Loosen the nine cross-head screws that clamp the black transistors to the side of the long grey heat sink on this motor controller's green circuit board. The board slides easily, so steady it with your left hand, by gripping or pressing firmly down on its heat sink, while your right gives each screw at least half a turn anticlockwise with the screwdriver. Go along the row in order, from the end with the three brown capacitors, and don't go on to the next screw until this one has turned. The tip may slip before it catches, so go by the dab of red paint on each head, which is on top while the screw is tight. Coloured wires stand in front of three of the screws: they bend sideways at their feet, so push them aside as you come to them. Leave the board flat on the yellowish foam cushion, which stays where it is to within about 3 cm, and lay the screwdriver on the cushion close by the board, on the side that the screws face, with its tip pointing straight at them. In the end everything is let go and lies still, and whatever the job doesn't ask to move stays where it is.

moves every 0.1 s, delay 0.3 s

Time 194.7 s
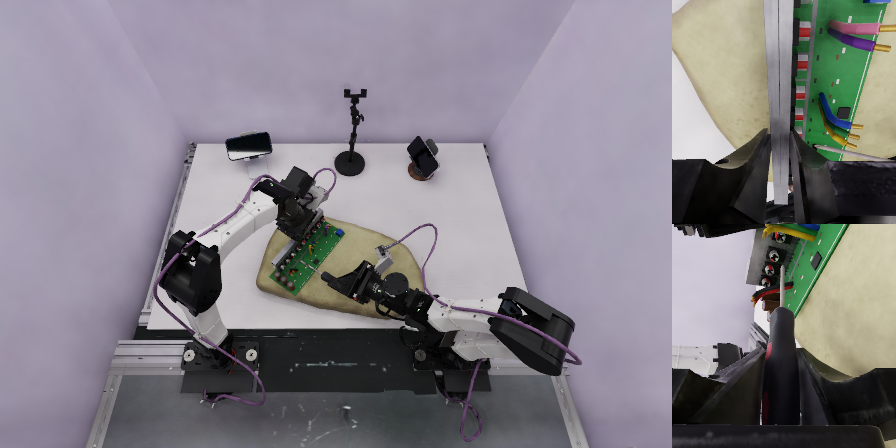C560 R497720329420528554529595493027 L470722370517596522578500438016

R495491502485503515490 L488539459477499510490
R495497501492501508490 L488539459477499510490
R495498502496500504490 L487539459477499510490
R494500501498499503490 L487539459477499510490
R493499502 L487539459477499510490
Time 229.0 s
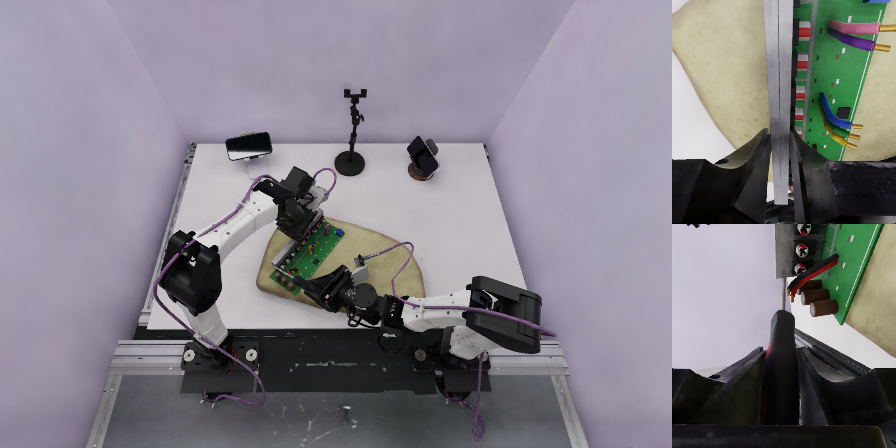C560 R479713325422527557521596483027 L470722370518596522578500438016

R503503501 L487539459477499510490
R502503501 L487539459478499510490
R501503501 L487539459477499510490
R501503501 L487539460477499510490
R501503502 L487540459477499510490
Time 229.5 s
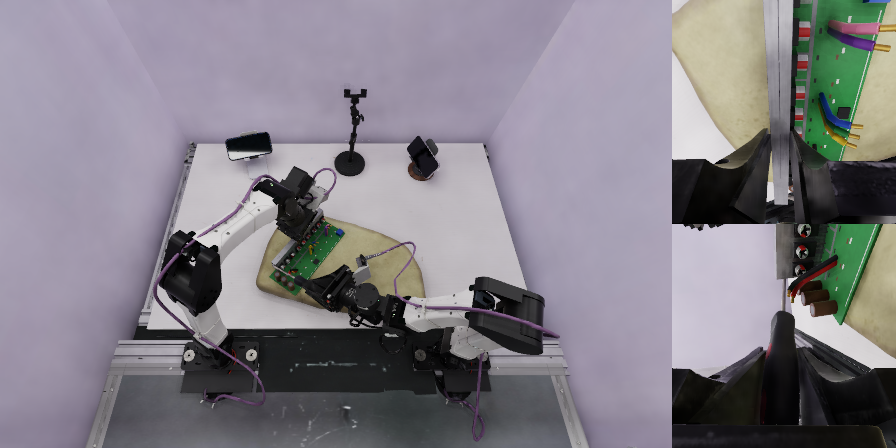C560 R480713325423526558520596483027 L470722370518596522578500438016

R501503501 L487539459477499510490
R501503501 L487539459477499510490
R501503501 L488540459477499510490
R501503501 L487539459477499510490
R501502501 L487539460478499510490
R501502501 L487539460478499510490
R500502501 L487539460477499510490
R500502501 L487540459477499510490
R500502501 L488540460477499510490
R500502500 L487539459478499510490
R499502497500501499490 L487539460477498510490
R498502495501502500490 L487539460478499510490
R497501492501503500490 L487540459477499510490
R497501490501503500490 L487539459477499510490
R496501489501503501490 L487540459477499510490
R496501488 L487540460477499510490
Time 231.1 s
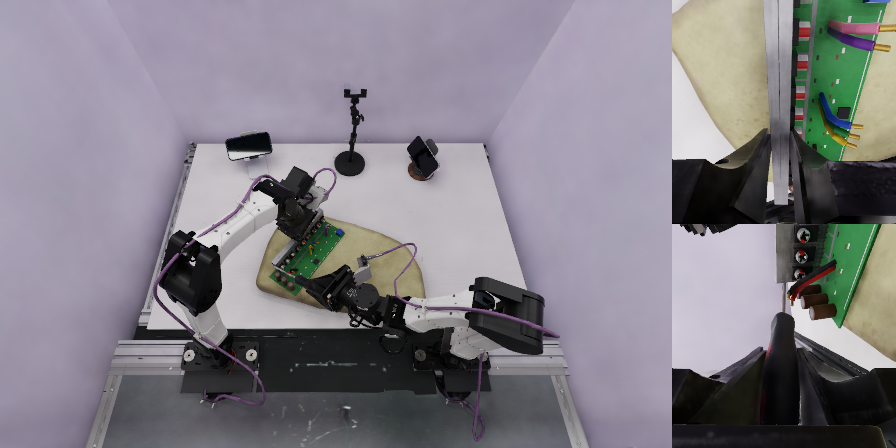C560 R481713325425526561520597484027 L470722370518596522578500438016

R495500487500502502490 L487539459477499510490
R495499489 L487539460477499510490
R497497489 L487539459478499510490
R498496489499498502490 L487539459477499510490
R500494487499497502490 L487539460478499510490
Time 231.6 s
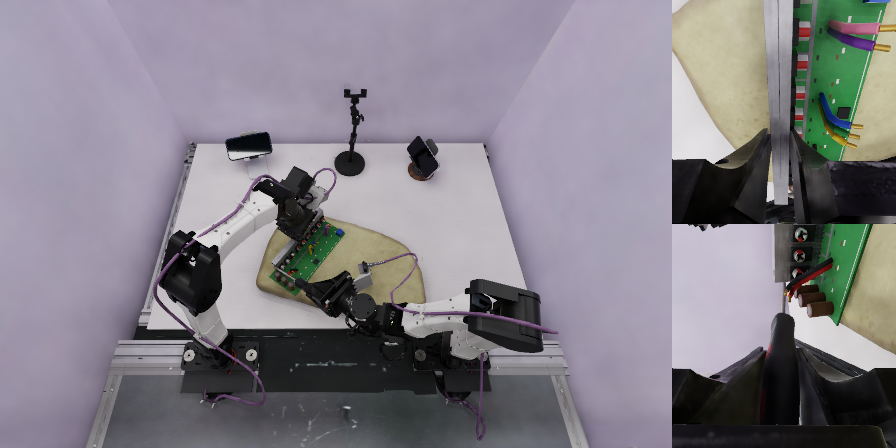C560 R480714323429525566520597485027 L470722370518596522578500438016

R502493486499497502490 L487540459477499510490
R503491486499496502490 L487539459477499510490
R503491485499496503490 L487540460477499510490
R501491485499495503490 L487540459477499510490
R500492483499494502490 L487539460477499510490
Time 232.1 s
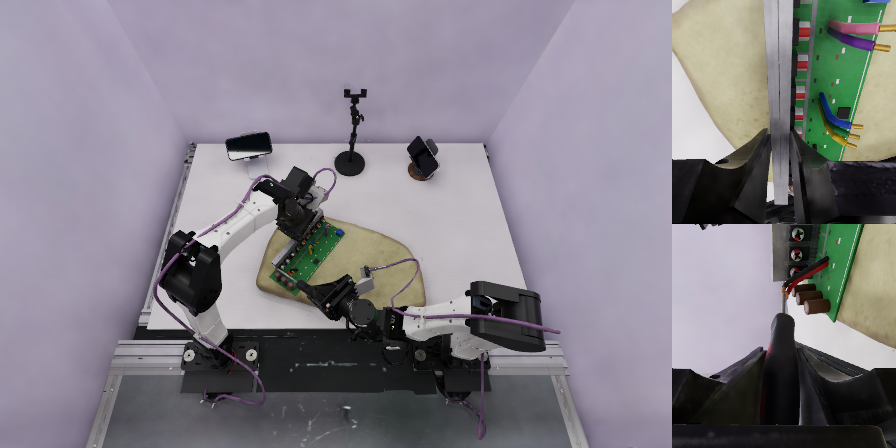C560 R482714322431525568520597485027 L470722370518596522578500438016

R499492483498493502490 L487539460478499510490
R500490484498493502490 L487540460477499510490
R501491484498493502490 L487539459477498510490
R501492483498493502490 L487539460477499510490
R501494482498492502490 L487539460478499510490
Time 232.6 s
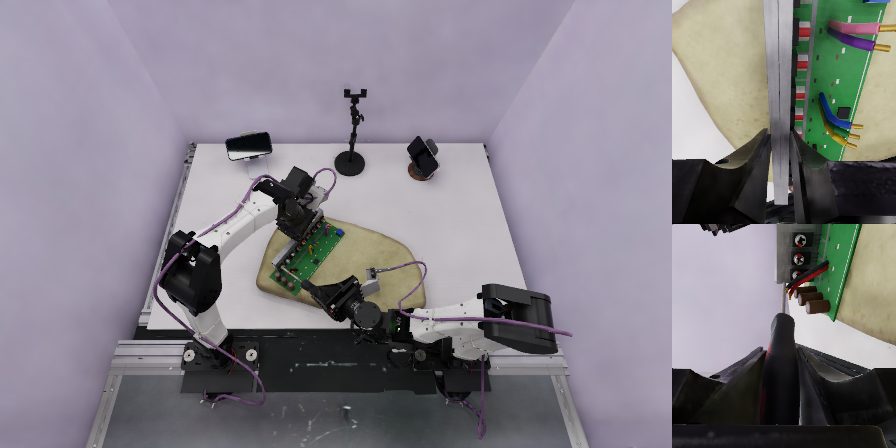C560 R485712321432524569519597486027 L470722370518596522578500438016

R501494482498492501490 L487539460477499510490
R500495483498492501490 L487539459477499510490
R499495486498493501490 L487539460477499510490
R499497489498493501490 L487539459477499510490
R500499491498493501490 L487539459477499510490
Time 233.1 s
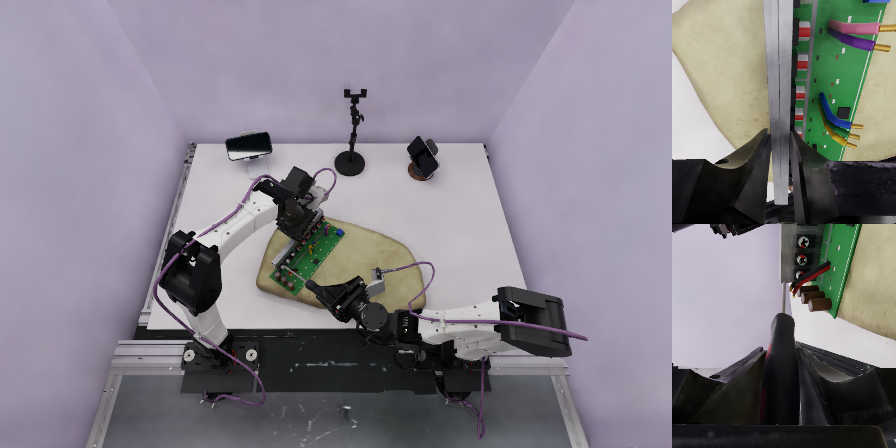C560 R488710320432523569519597486027 L470722370518596522578500438016

R501498493498493501490 L487539459477499510490
R500496493498492502490 L487539459477499510490
R500495494498491502490 L487539459478499510490
R499496493498491502490 L487539459477499510490
R498498492498490501490 L487539460478499510490
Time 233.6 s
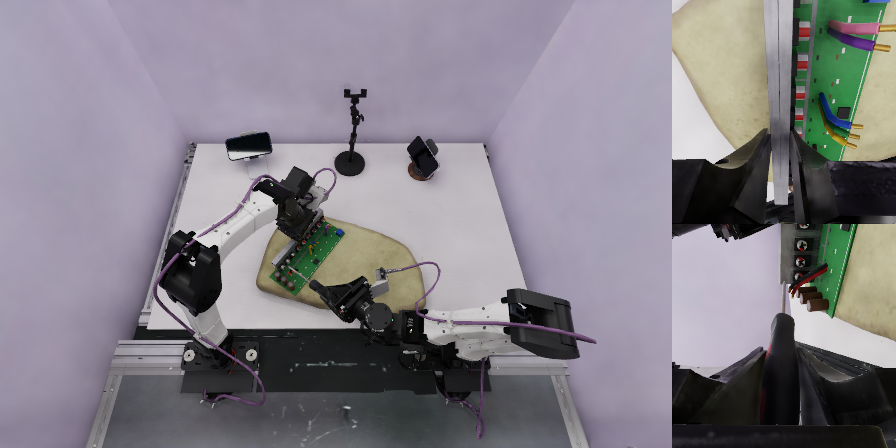C560 R491710321433524570519597485027 L470722370518596522578500438016

R497498491499490501490 L487540460477499510490
R497499492498490501490 L488539459477499510490
R498498491498490502490 L487540460477499510490
R497497492497490502490 L487539460477499510490
R497497492497490503490 L487539459477499510490
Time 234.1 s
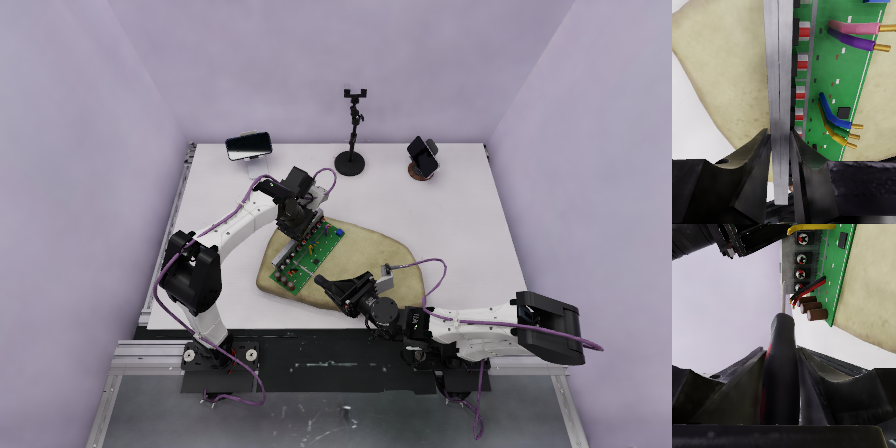C560 R494710324433524571518597484027 L470722370518596522578500438016

R497498492496490503490 L487539459478499510490
R497499491496490503490 L487539459477498510490
R497498491496490504490 L487539460477499510490
R496496491496490505490 L487540459477499511490
R496496491496490505490 L487539459477499510490
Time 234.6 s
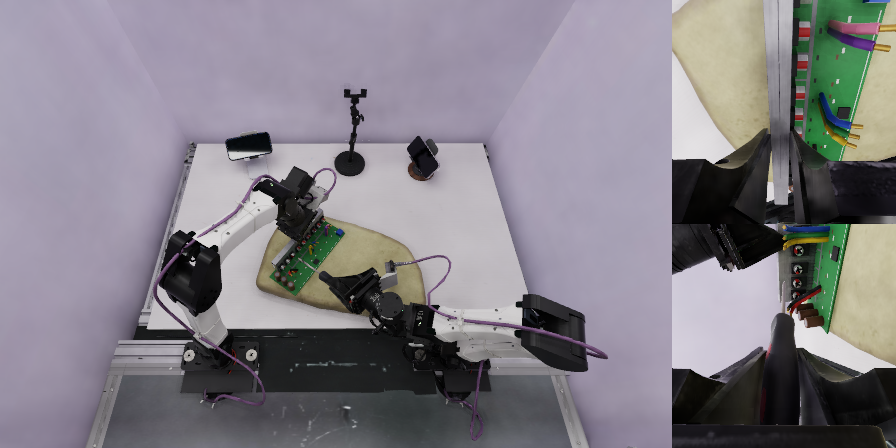C560 R496710326434525571517597482027 L470722370518596522578500438016

R495497491495491506490 L487539459477499510490
R494498490495491506490 L487539459477499510490
R494499490495491507490 L487539459477499510490
R493499490495491507490 L487539459477499510490
R493498491495491508490 L487539459477499510490
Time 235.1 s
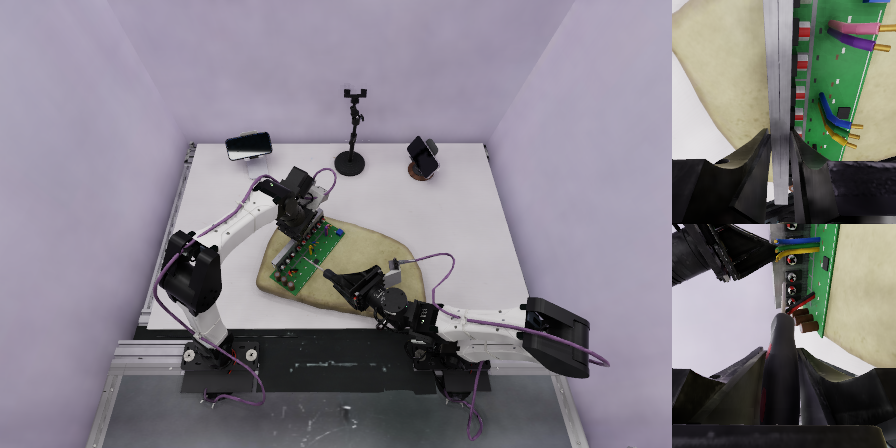C560 R499712329434527570516596479027 L470722370518596522578500438016

R492497491496491508490 L487539459478499510490
R491497491496491508490 L487539459478499510490
R490497491495492509490 L487539460477499510490
R488497491493492511490 L487541460477499511490
R488496491493492511490 L487541459477499511490
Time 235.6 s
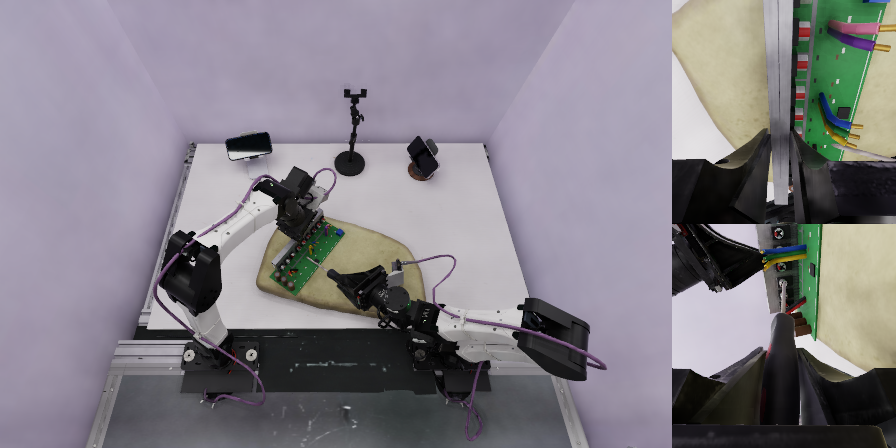C560 R501715330434528570514596475027 L470722370518596522578500438016

R486494491488494515490 L487539459477499510490
R484490491484496519490 L487539459477499510490
R483489491487495517490 L487539460478499510490
R482489492491494514490 L487539459478499510490
R482488492495492511490 L487539460478499510490
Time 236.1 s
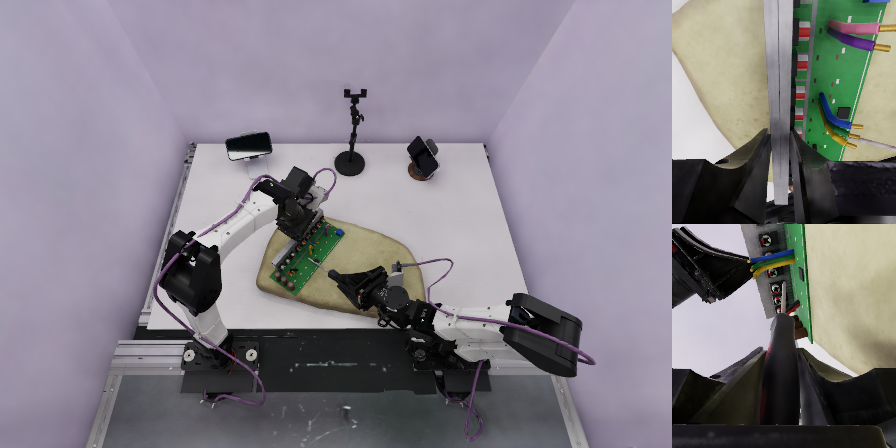C560 R501718331435530570506594466027 L470722370518596522578500438016

R481486492497491509490 L487540460477499510490
R482484492499491508490 L487541459477499511490
R483483491499491508490 L487540459477499510490
R483482491500491508490 L487539460478498510490
R483482491500491508490 L487539460478499510490
